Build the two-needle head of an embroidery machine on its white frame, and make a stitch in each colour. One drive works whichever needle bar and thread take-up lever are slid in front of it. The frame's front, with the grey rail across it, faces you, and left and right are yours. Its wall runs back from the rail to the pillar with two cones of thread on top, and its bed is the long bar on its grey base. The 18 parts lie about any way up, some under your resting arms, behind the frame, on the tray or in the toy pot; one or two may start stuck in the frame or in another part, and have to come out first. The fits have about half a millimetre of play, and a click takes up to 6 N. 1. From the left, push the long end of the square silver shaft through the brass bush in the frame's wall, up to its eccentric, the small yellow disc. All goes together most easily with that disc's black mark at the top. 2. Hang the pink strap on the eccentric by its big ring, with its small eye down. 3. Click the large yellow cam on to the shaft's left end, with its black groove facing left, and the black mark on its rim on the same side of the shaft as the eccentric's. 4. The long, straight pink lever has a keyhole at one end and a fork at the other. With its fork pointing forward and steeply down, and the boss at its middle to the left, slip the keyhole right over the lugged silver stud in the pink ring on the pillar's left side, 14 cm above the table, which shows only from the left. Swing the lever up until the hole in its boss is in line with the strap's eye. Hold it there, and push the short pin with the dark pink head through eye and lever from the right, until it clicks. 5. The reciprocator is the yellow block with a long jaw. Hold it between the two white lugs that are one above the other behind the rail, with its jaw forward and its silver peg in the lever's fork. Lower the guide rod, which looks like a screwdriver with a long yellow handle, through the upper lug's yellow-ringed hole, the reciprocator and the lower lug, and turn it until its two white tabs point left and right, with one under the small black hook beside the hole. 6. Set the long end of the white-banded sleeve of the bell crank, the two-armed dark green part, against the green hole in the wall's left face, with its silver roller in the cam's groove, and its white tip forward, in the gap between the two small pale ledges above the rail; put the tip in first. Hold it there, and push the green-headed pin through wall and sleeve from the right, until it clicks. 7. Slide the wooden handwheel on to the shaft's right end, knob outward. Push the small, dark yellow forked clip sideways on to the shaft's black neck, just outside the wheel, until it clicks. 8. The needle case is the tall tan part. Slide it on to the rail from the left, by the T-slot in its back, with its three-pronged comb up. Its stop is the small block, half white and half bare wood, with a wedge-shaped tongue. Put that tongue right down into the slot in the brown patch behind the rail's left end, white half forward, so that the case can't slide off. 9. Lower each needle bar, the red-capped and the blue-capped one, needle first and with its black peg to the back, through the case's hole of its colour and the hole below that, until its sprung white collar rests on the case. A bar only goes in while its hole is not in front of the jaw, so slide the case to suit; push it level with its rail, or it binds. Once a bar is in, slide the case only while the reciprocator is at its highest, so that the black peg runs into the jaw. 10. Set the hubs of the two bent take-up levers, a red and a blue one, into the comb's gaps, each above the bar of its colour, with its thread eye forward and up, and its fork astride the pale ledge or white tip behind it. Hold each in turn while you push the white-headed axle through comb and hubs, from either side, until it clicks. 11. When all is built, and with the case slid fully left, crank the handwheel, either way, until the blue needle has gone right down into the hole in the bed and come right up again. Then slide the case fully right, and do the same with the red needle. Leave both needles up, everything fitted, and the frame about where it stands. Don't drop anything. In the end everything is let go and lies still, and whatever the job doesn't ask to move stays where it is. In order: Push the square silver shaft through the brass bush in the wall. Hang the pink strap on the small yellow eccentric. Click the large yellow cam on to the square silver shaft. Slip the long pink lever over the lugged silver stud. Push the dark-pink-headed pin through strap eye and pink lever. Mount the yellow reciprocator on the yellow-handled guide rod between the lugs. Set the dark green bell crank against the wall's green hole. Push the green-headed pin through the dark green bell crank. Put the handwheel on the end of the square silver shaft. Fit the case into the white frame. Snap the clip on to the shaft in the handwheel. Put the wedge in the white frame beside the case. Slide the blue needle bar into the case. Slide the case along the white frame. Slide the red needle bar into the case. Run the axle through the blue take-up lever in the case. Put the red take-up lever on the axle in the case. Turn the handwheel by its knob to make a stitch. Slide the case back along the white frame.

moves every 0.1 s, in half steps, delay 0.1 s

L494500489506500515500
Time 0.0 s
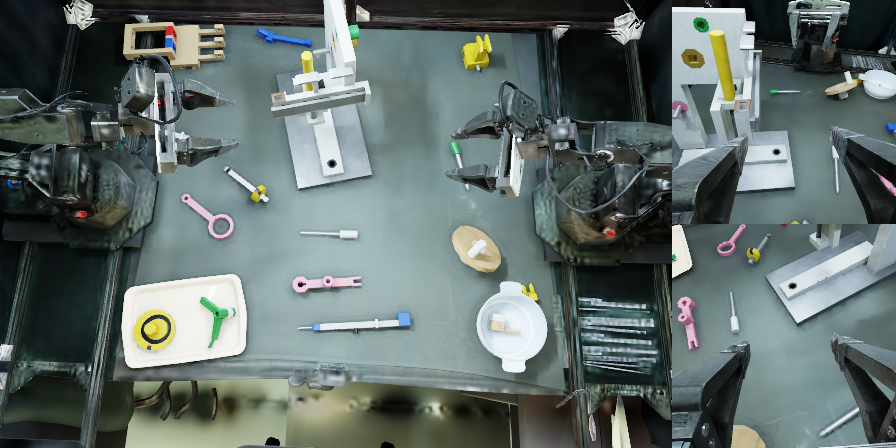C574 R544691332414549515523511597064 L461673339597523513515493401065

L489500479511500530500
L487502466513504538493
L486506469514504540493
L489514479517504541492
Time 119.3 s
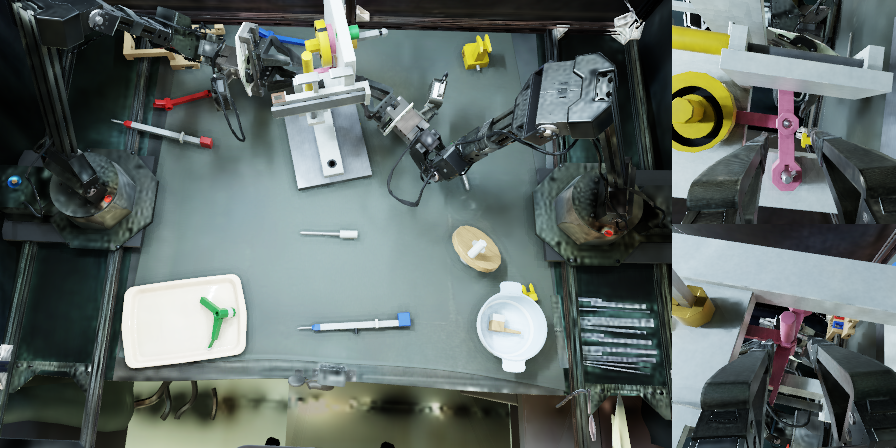C574 R506701374431478569495596527026 L485701377594493466500598481033

R514498493 L487500509
R510498497 L492498506
R508498498 L495498507
R506498499 L497500506
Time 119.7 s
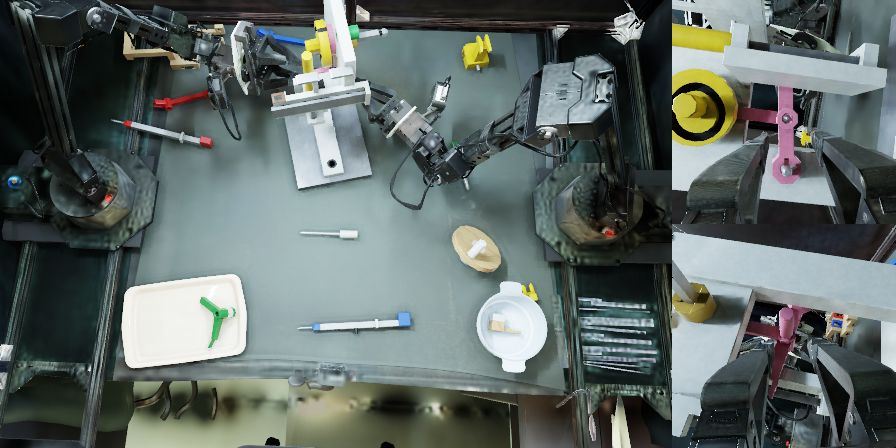C574 R507702374431478569495596526026 L484701378594493466500598481033

R507496501 L497500506
R506496499 L497500506
R504496500 L496500505
R504496498 L497500504
R502494499
R500496500
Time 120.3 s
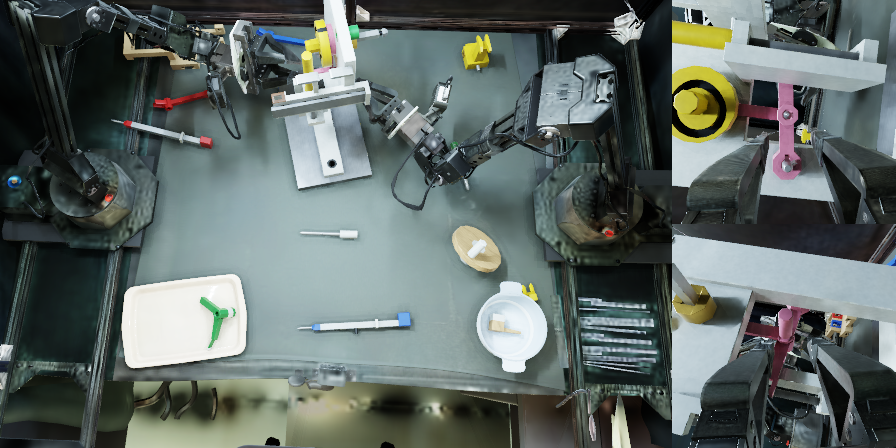C574 R508702373431478569495596526026 L484701378594493467500598481033

hold
hold
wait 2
R508514489493500486500 L488484507506488508500
R513528477485498472500 L476470515511476517500
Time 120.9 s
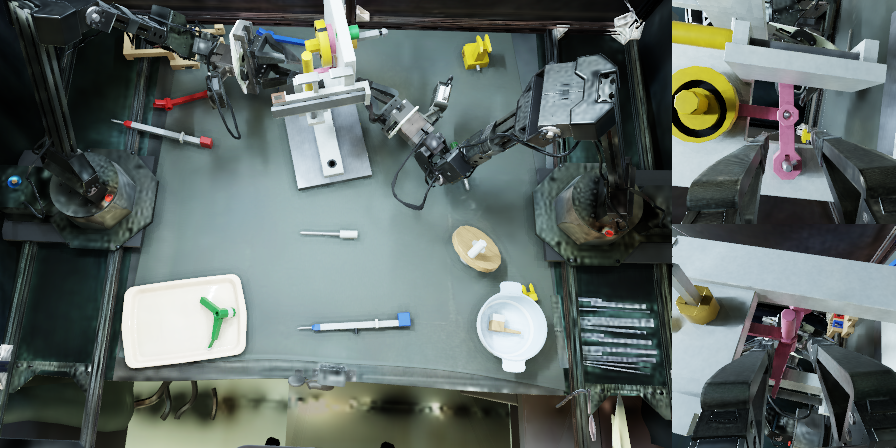C574 R508702373431479570496597525026 L483700378594494467500598482033

R515538476480496463500 L475466529514468522500
R514542484478496459500 L479474538513464525500
R513542495478494459506 L484480547512462523500
R511540499478492459506 L486480555511460521500
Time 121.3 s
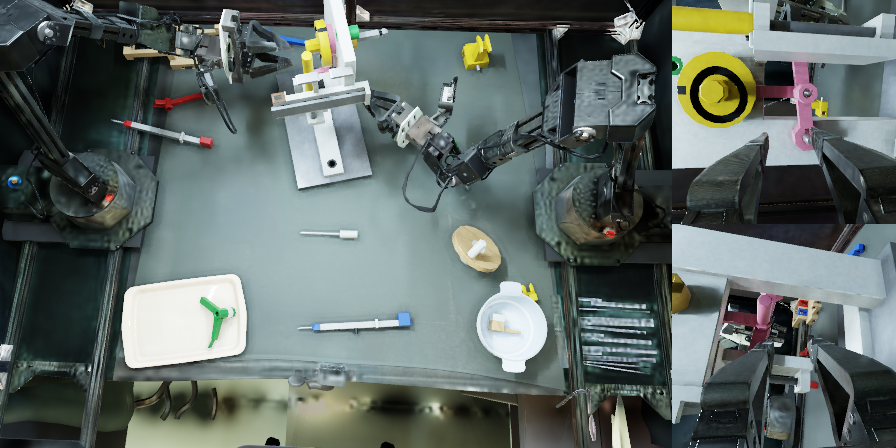C574 R510708369427504568518597513028 L479694384599510488489599492033

R512540505478490459505 L488478563508460519500
R513536511478488459500 L490476566505458518500
R516532514481486460500 L490474566503458514500
R517528516481486460500 L490472566502458512500
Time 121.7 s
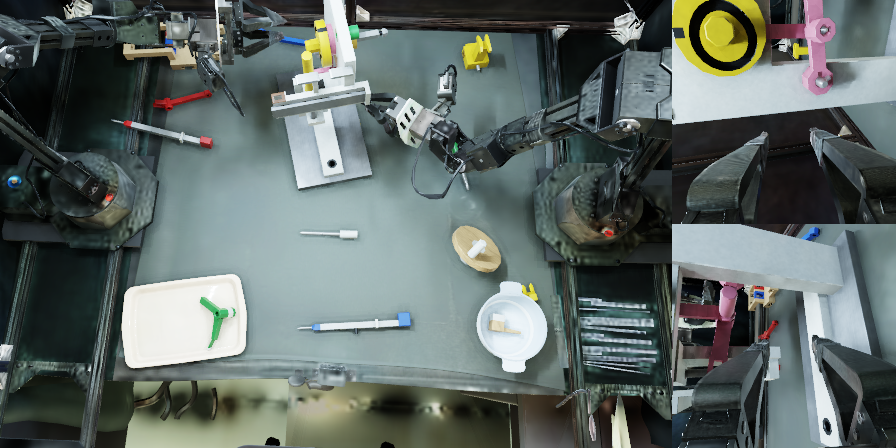C574 R512713369426530560540592504033 L476689395597520515481598493033

R520524517484484461505 L493466567498458510500
R520516521484482461505 L492456570498456508500
R527506524487480462505 L492448570496456505500
R531502529488480464500 L491444568495456503500
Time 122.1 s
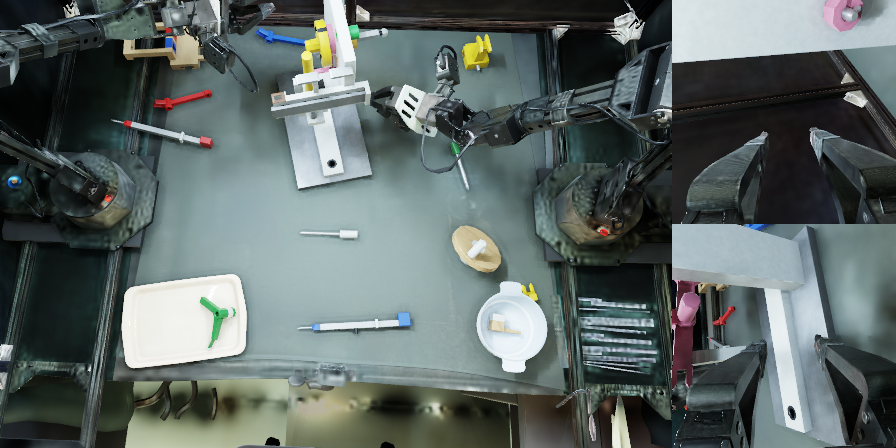C574 R517717371430553548561579501038 L473682407588526540478597486033

R538496534489482463500 L491444559491458500496
R546494536491482462500 L489442556489458497500
R554488542489482463500 L490440549486458496500
R562486544490484460500 L488442542484458495500
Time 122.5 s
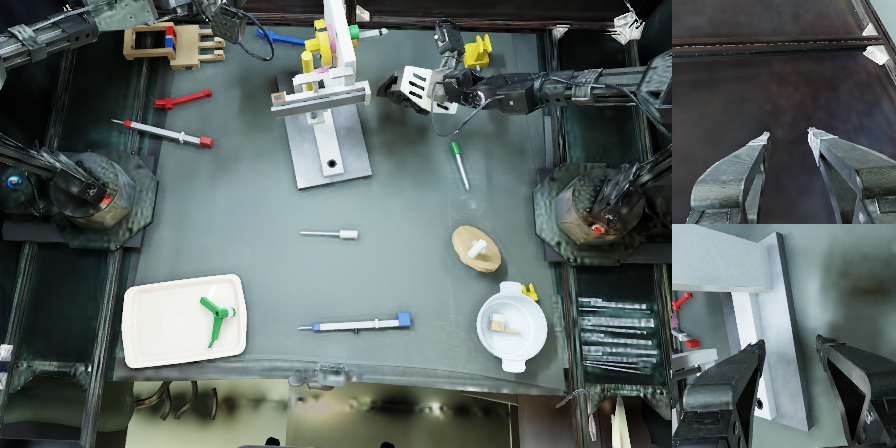C574 R525717375440571536577563505040 L469674417575529560483595475029

R568484548493486461500 L494446531481462494500
R573482548494486463500 L496452522480466492500
R554484542495492473500 L500462513485476492500
R556484541493494474500 L504466507485480492500
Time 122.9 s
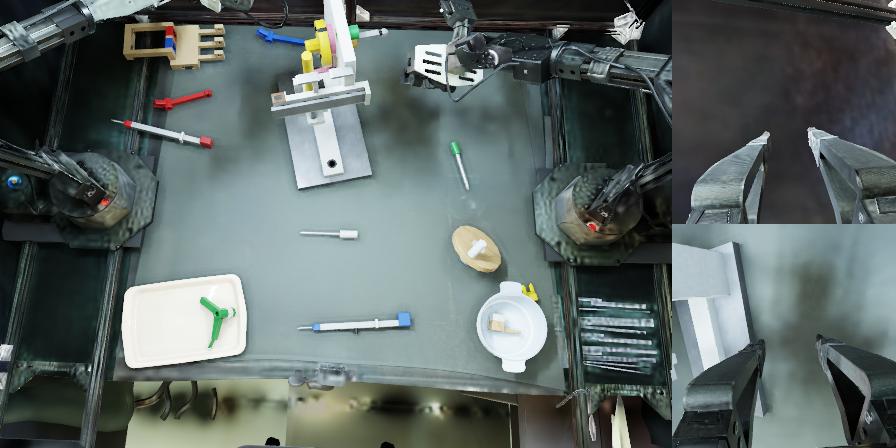C574 R537715382455585528589545509040 L466667421561535571492592462029

R561482542492494472500 L505464504483478493500
R559482543493494474500 L505464502485480492500
R566480547491496475500 L509468495483482493500
R567480546490496473500 L511470490480482492500
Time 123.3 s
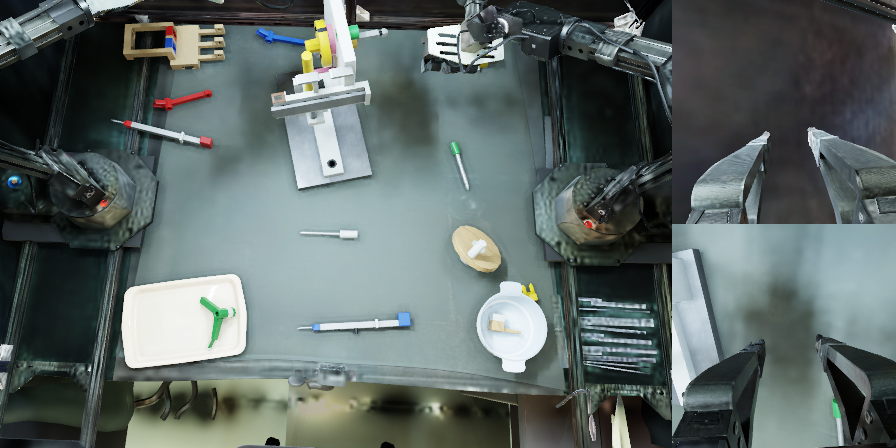C574 R548712386467592521594531513040 L464663422553540575501588452029

R567484546489498474500 L511470487480482492500
R570490547488498473500 L514472484477484492500
R574494549485498472500 L516474478476484493500
R568494548483500473500 L515478476477486494500
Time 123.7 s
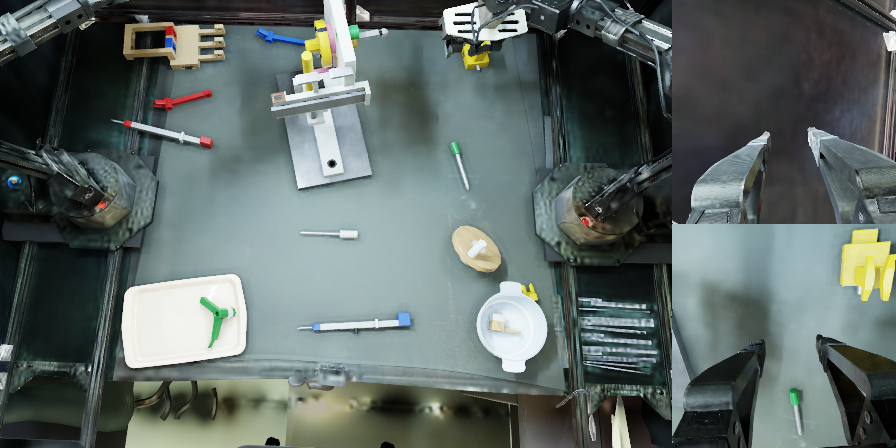C574 R560709393482597515598516514040 L464660419546549574511579440029

R567500555481500474500 L522482468475488495500
R565506558479500473500 L524486465473488496500
R561508556480500475500 L524486465475490495500
R539506540487502484500 L529488453470490498500
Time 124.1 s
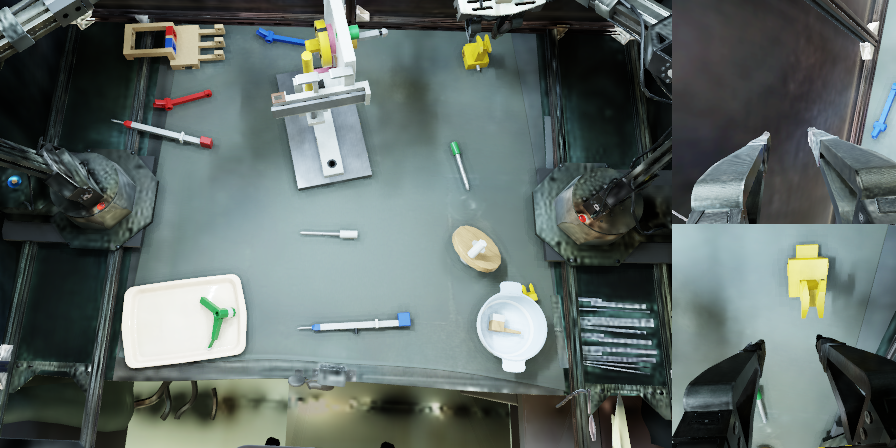C574 R571709401498600504599502515040 L466658413542559569518569430029

R518506522494502494500 L533488439465490498500
R505504513 L538486426461492498500
R501504511 L540486418460494501500
R501504511 L531490443471498502500
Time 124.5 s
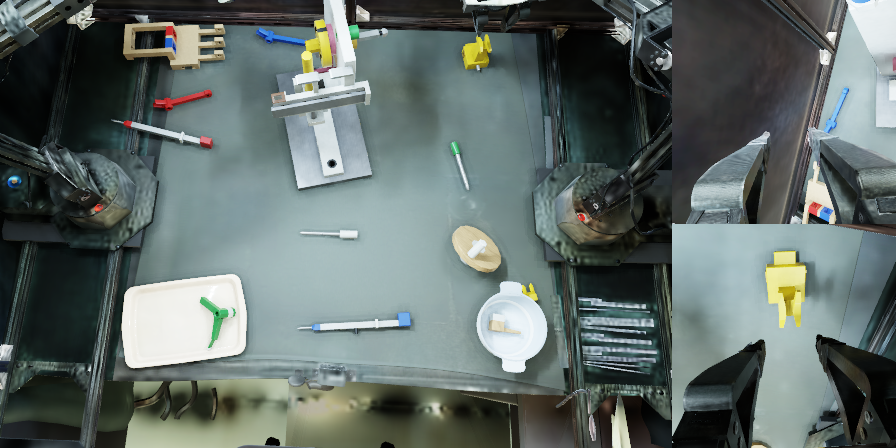C574 R573709402500600502599500515040 L470656402539573556524550417029

R501504511 L530490441474500502500
R502502508 L532490433471500504500
R503502505 L533490438475502504500
R504500503 L534492432473504505500
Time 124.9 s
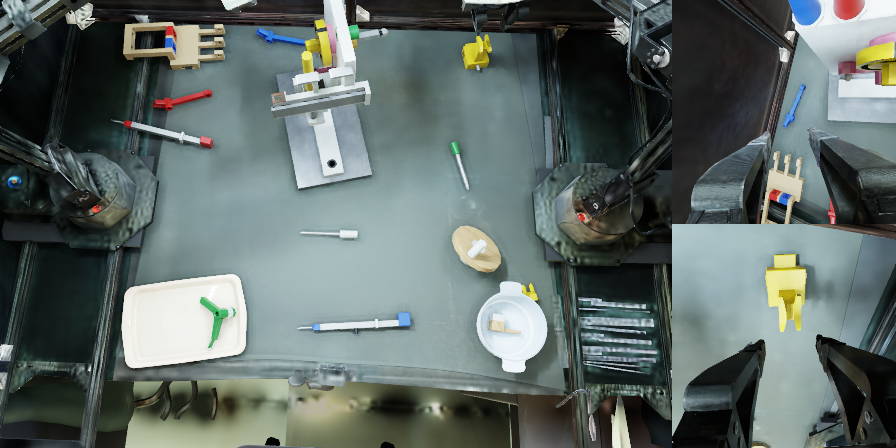C574 R573709403500600502599500514040 L473655391537583542524536410029

L533492426472504506500
L530492432474504507500
L531492427473506510500
L532492429473506510500
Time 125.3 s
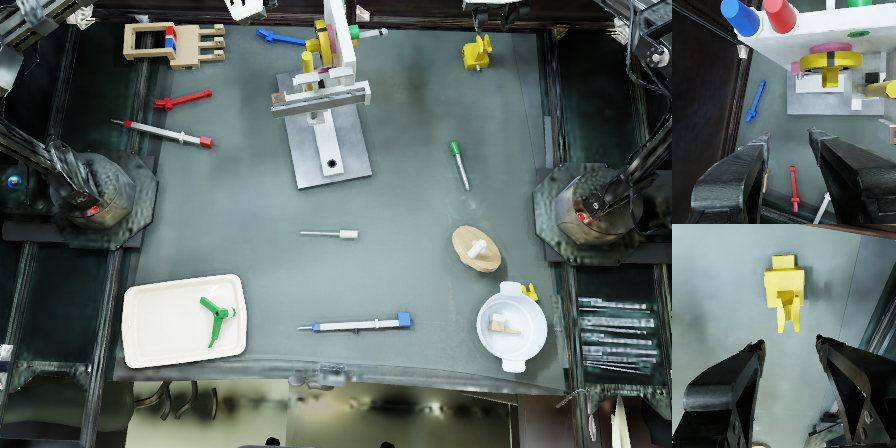C574 R573709404500600501599499514040 L477654380534590527521521405029

L529494430475506509500
L522496452485506506500
L522498461488506507500
L522498465489506506500
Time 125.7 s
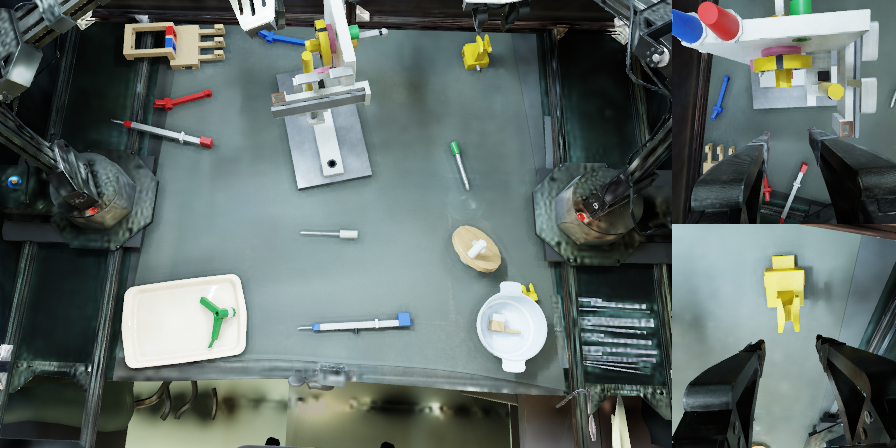C574 R573709404500600501599499514040 L480654371531594515518510402029

L521500466489506506500
L519500467491506505500
L517498473493504504500
L515498476495504503500
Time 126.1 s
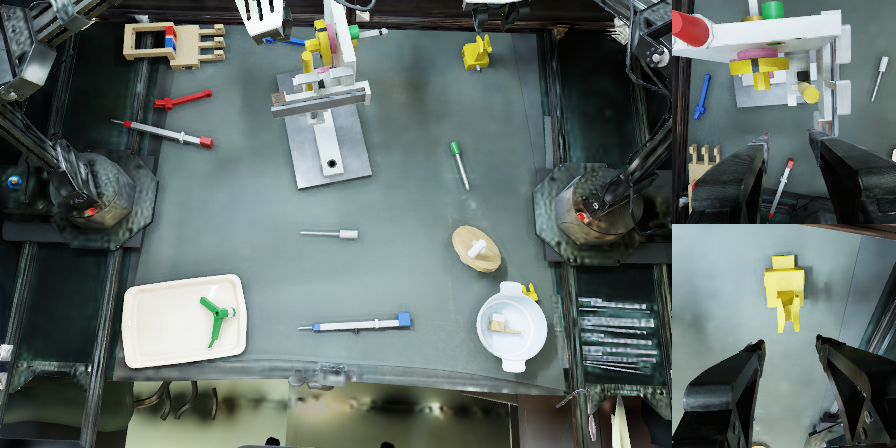C574 R573709404500600501599499514040 L482654366528596508516504401029

L516498478495504503500
L515498481495504503500
L516500478495504503500
L512498485
